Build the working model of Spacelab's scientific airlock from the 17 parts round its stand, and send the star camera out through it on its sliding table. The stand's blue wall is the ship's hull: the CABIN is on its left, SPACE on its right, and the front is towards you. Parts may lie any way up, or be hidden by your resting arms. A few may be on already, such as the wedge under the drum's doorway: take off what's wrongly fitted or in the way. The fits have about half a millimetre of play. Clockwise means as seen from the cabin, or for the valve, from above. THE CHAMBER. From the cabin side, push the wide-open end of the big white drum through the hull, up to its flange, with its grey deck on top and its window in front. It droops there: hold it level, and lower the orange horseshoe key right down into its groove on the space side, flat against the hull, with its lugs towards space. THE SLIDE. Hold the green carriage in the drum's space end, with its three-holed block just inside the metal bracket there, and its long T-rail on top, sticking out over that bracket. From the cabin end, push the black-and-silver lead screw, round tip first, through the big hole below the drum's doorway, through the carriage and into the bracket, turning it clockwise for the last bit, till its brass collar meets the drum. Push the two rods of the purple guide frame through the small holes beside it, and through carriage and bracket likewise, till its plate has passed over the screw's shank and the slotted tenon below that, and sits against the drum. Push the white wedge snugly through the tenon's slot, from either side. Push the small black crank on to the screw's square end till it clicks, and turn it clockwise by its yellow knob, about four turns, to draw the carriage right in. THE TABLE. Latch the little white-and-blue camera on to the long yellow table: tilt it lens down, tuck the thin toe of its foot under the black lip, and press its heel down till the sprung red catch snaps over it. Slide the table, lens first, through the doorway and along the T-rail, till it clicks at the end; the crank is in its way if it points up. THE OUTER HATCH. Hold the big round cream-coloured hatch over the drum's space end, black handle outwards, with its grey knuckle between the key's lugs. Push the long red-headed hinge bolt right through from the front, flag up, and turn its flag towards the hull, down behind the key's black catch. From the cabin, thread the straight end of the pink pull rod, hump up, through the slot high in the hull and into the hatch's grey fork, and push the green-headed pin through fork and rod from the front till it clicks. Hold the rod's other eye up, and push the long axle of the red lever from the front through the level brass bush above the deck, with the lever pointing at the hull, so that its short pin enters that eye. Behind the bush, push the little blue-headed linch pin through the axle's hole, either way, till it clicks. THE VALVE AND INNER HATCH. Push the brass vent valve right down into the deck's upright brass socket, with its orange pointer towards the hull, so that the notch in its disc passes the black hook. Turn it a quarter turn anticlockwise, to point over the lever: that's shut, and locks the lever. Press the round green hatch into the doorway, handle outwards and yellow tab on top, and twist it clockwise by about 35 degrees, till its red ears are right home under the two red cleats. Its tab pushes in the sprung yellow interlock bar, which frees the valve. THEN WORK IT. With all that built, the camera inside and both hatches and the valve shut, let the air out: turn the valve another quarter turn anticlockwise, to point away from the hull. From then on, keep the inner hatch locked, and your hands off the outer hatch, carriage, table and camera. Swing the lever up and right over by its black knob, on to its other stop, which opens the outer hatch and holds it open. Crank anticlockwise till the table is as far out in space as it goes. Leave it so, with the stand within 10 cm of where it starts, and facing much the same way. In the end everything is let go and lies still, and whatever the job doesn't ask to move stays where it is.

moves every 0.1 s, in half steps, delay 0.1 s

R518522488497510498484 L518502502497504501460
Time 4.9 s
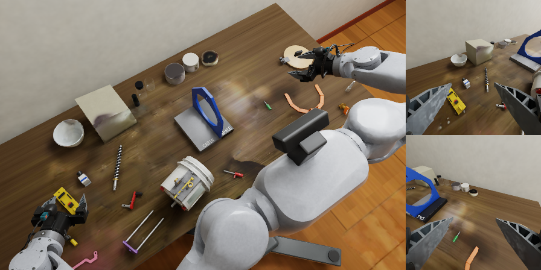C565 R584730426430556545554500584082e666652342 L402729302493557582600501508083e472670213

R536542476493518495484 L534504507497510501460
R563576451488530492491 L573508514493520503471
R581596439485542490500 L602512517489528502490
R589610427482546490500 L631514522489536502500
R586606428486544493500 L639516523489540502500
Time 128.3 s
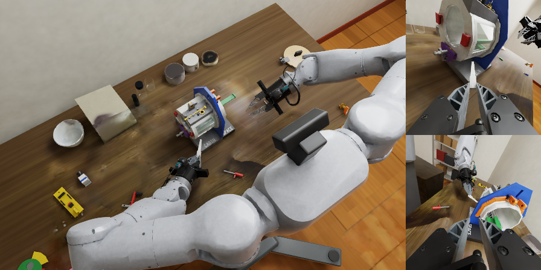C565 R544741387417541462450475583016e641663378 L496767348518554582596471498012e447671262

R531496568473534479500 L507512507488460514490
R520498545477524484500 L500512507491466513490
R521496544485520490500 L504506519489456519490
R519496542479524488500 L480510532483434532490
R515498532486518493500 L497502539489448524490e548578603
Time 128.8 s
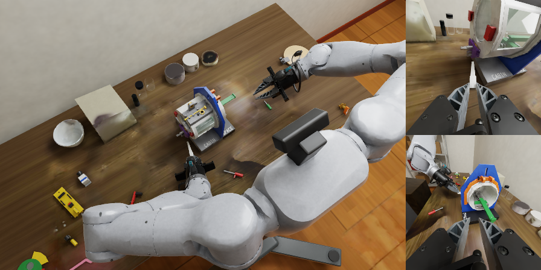C565 R550741400415546472468499595016e644661376 L491770351473562574591492540012e450681273

R505498511 L503502534493462517490e544560577
L508502520497484508490
L508502506
hold
hold
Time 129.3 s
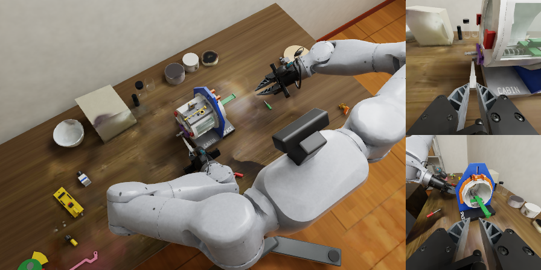C565 R550741401415546474471500596016e645661375 L491770355457561567584500555012e456690286

hold
L504502501
L507502505
L507500507
L507500507
L504500508e506514492
L502500508e503514488
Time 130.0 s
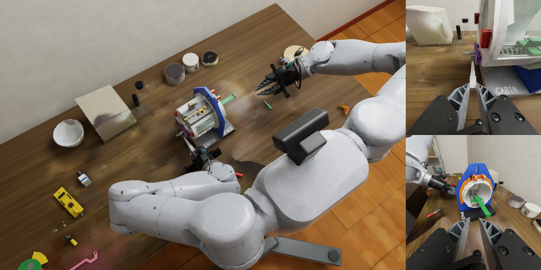C565 R550741401415546474471500596016e645661375 L493770357457561566584500554012e457691287

L498500503
hold
hold
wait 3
L501500503502498501490
hold
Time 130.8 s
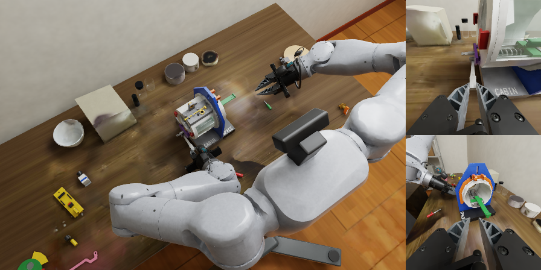C565 R550741401415546474471500596016e645661375 L492770357456561566583500555012e457692285

L501500503
L498500503
L497500505e502508487
L497500505e501510484
L495500504
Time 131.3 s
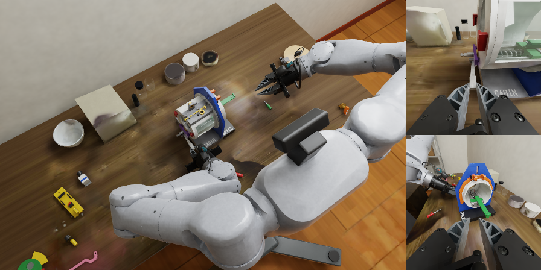C565 R550741401415546474471500596016e645661375 L492770358456561566583500555012e458693285

L495500507
L494500505
L494500505
L494500505
L494500505e502508487
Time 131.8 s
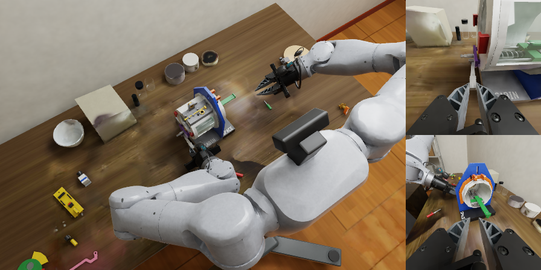C565 R550741401415546474471500596016e645661375 L491770359456561566583500555013e458694283

L495500504e502508487
L497502501
hold
hold
L498500503
L494500508
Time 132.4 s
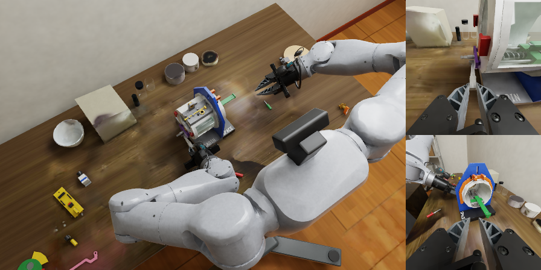C565 R550741401415546474471500596016e645661375 L491770360456560566583500555013e458694282

L493500510
L492500512
L492502512
L492502512e501504491
L493500510e501506491
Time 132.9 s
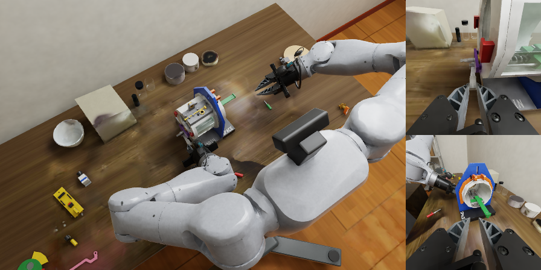C565 R550741401415546474471500596016e645661375 L489770363456560566583500555013e458694282

L494500508
L494500508503500499490
L495498507
L495498504
L497498505
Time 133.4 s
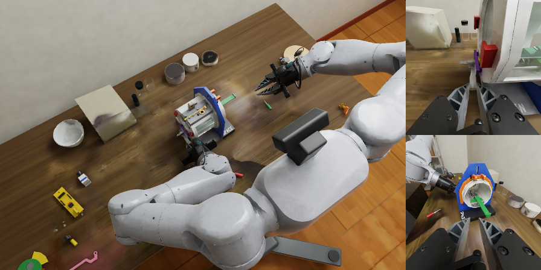C565 R550741401415546474471500596016e645661375 L488770364456560567583499555013e458695281

L497498505
L497498505
L495498504
L495498504
L497498505
L497498505
L497498505
L494498505
L494498505
L497496505
L497496505
L492496509
L490496510
L490494510
L490492508
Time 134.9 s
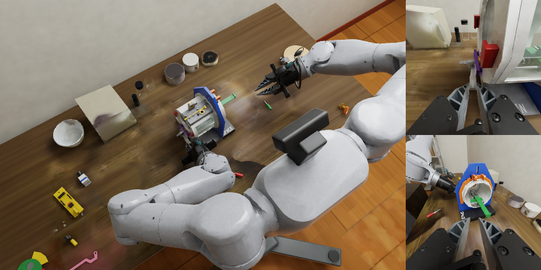C565 R550741401415546474471500596016e645661375 L488770364457561566584499555013e458695281

L490492508
L490492510
L490492510
L490492510
L490492510
L490492510
L500500500500500500490
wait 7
L499498502500500500514
L499500502500500500513
L499500502500500500510
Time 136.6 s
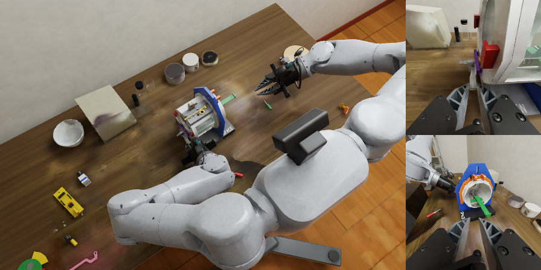C565 R550741401415546474471500596016e645661375 L488770364457561567584499555023e458694281

hold
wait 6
L505494493
L509488487
L515480479
L516474472
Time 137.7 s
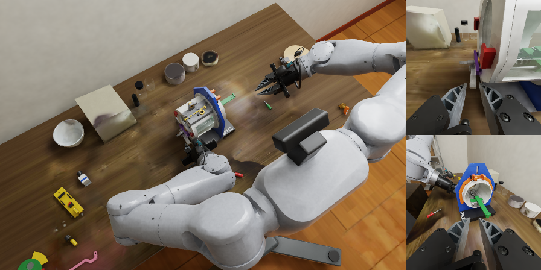C565 R550741401415546474471500596016e645661375 L489768362457561566584499555024e456693279

L496478461500500500519
L473484450498498499519
L428494429496494499510
L397500417493492500500e468440391
L377502403490488500500e476430379
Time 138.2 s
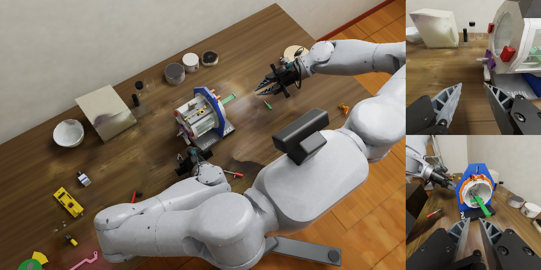C565 R550741401415546474471500596016e645661375 L478765348456563564583500556042e452685266

L381502401491488499500
L380498399489486498500
L382496397488482497500
L381490401487482494500
L380490403486482488500
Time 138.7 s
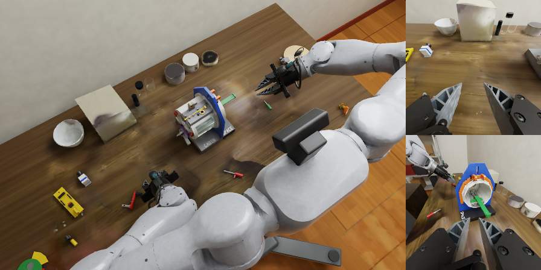C565 R550741401415546474471500596016e645661375 L451766323454572552576502565042e452667239

L370492406488482489500
L368494409490484493500
L369500408492486494500
L372504407493488493500
L373510406492490494500
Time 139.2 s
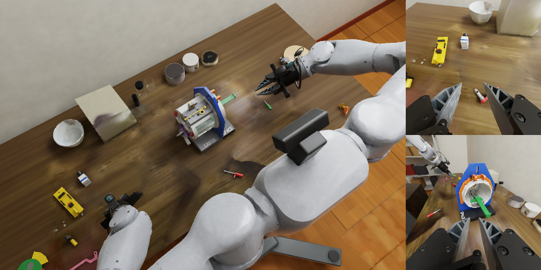C565 R550741401415546474471500596016e645661375 L421767300458582540569500573042e459656225

L373510406493490495500
L376512405493490495500
L377512403492492494500
L403510426493494495500
L425506446497494498500
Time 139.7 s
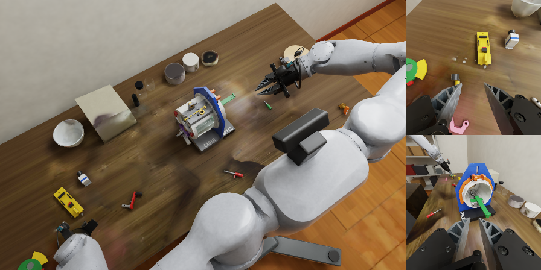C565 R550741401415546474471500596016e645661375 L392770277461586532564500577042e459656224

L465504476
L488504489
L503504499
hold
hold
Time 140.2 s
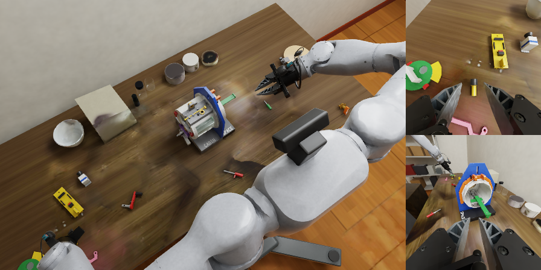C565 R550741401415546474471500596016e645661375 L387770274461587532563500578042e458657227

hold
L500502500499500502492
L499504502499500502492
L498510506500500500495
L495514507
L494516505
L494518505498498499500
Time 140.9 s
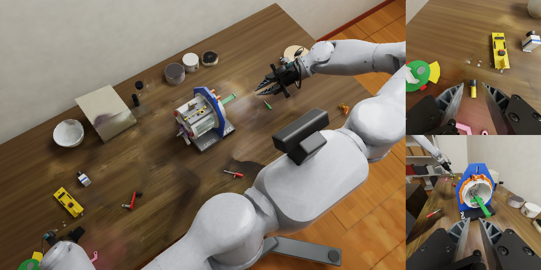C565 R550741401415546474471500596016e645661375 L387773275461586531563500578035e457658228

L494518505
L493518507
L494516505
L494516505497500501500
L495512504
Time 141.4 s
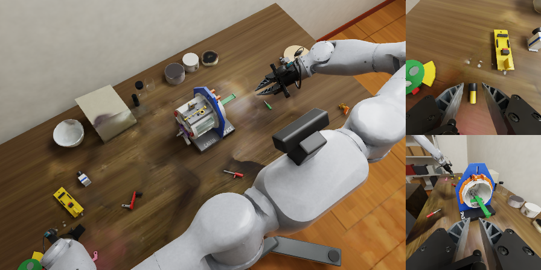C565 R550741401415546474471500596016e645661375 L385777277461587530562501579035e455661232

L498508503
L498504499500498500465
L498500499500498500465
L498500499499500502480
L498500499499500502484
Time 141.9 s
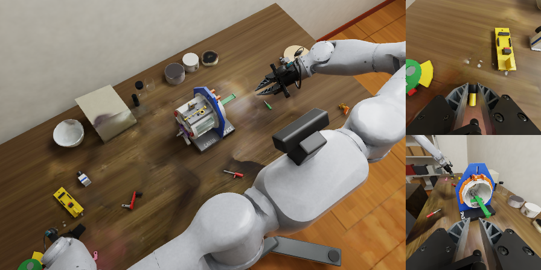C565 R550741401415546474471500596016e645661375 L385778277461587530561501579016e454662233

L498500499500500500484
L500500500500500500484
L498496499
L500492500
L500484500
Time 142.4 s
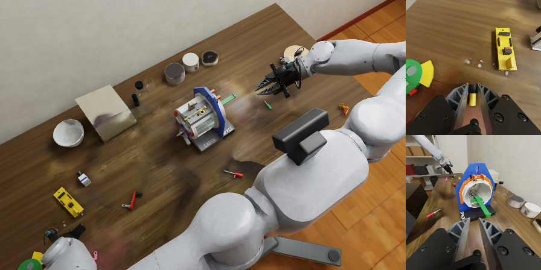C565 R550741401415546474471500596016e645661375 L385778277461587529561501579016e454661233

L497478501
L496486502
L496494502
hold
hold
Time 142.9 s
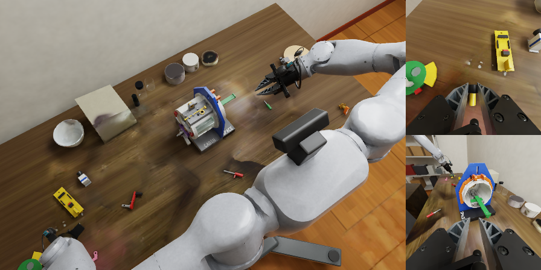C565 R550741401415546474471500596016e645661375 L385775277461587529561501579016e455660231

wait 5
L511494515499510502490
L522490527498518506490
L549480560498534513490
L570474582495550518490
L588472604497558522490
L595472609497560525490
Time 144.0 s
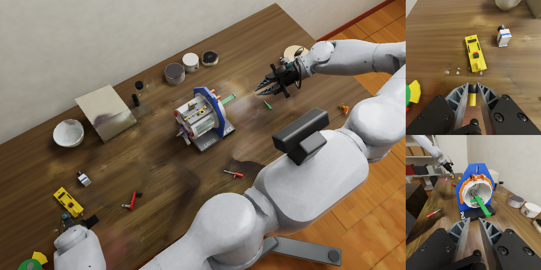C565 R550741401415546474471500596016e645661375 L398770293461583539584516552016e456658229

L604478610497558525490
L605480608498556528490
L609488609499556526490
L612492609499556523490
L612496606499556523490
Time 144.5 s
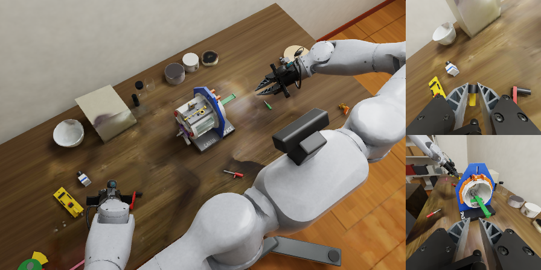C565 R550741401415546474471500596016e645661375 L423765321465575557591541503016e455660232

L612498606500556522490
L613502604501558520490
L610502605502560518490
L610504605503560517490
L607504605504558515490
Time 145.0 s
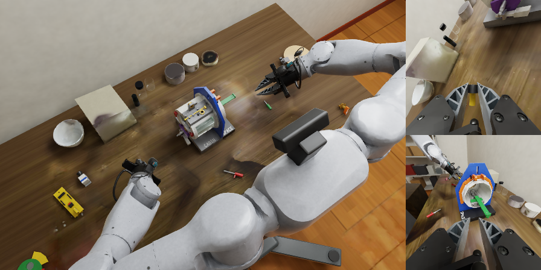C565 R550741401415546474471500596016e645661375 L450765348486568571570558459016e450667245

L602508595504552512490
L594506586503546509490e486518587
L572506564501530506490e490510571
L552502548502518504490
L532502524502508501490
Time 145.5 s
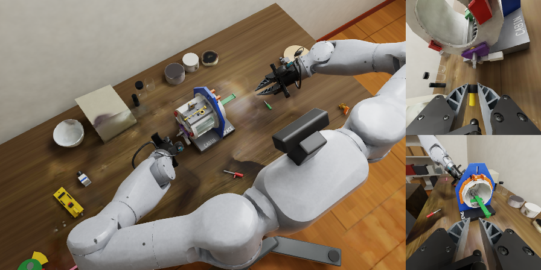C565 R550741401415546474471500596016e645661375 L471766367505566575548564440016e447672261

L519504511
L508502503
L504502501
hold
hold
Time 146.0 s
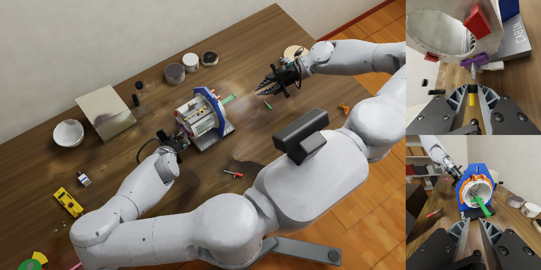C565 R550741401415546474471500596016e645661375 L473766369506566575547564440016e447673264

L504504501494500498490
L508504503492498497490
L507500507
L507500505
L506500502
L506500502
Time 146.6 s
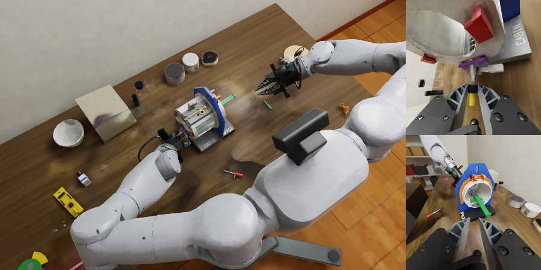C565 R550741401415546474471500596016e645661375 L474766369506568573548562438016e447673266

L508500503
L509500504
L509500504
L511500505
L511500505
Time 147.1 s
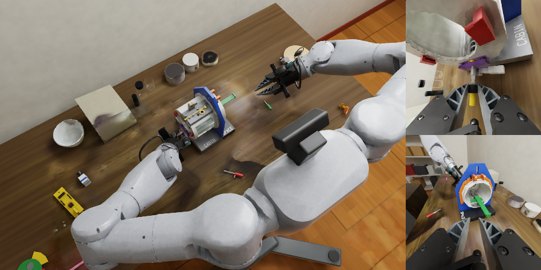C565 R550741401415546474471500596016e645661375 L475767370505569572548562438016e447673266

L500500500500500500490
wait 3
L501500498498502496490
L499498494496502492490
L498498496496502495490
hold
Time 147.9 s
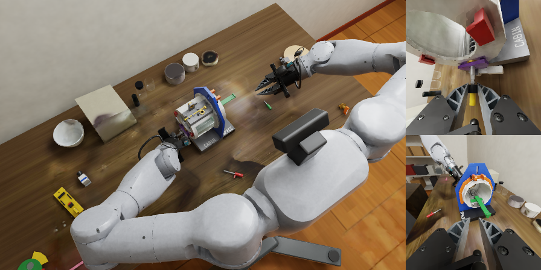C565 R550741401415546474471500596016e645661375 L475766369508570571549559436016e447673266

hold
hold
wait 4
L502500501503498502490
L503500502505498506490
L509502501
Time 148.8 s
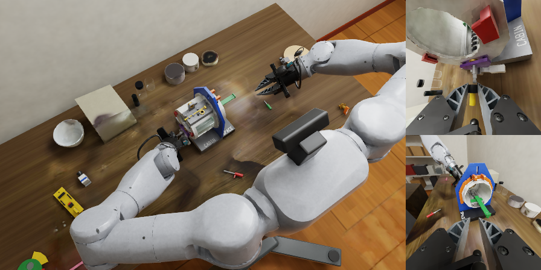C565 R550741401415546474471500596016e645661375 L474766370506569572549561438016e447673266

L509500504
L508500506
L512500508
L511498505
L500500500500500500490
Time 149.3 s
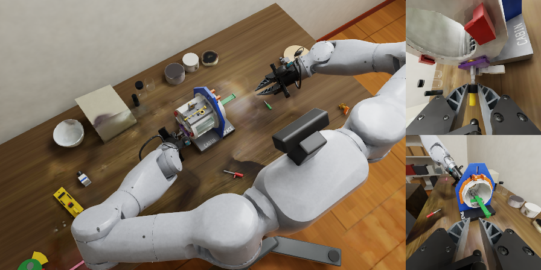C565 R550741401415546474471500596016e645661375 L474767370505569572548562438016e447673267

hold
hold
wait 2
L501496498
L501494496501502496490
L501494496
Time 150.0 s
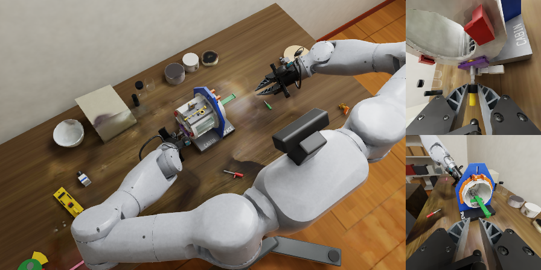C565 R550741401415546474471500596016e645661375 L475766369506569572549561437016e447673266

L498494496
L501496498
hold
L502500501
L503500502
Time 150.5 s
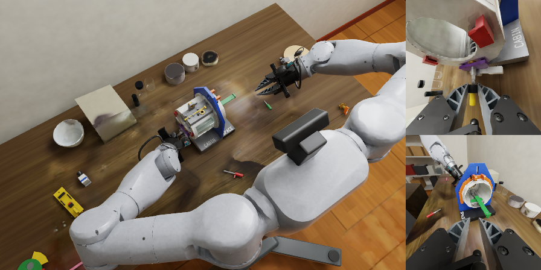C565 R550741401415546474471500596016e645661375 L475766369507569572549561437016e447673266

L505500503
L507500505
L508500506
L510500507
L507500505
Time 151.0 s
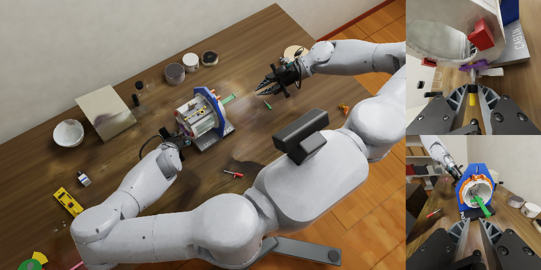C565 R550741401415546474471500596016e645661375 L476766370507569572549561437016e447673266

L503500502
hold
hold
L503500502
L507500505
L507500505
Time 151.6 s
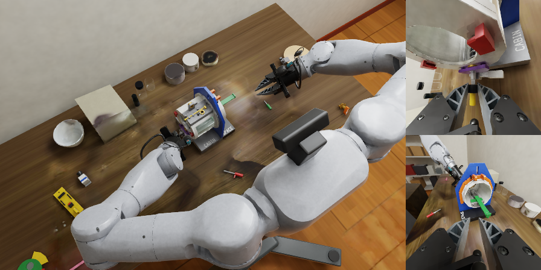C565 R550741401415546474471500596016e645661375 L477766371507569572549561437016e447673267

L507500505
L508498506
L510498507
L511498505
L512496503
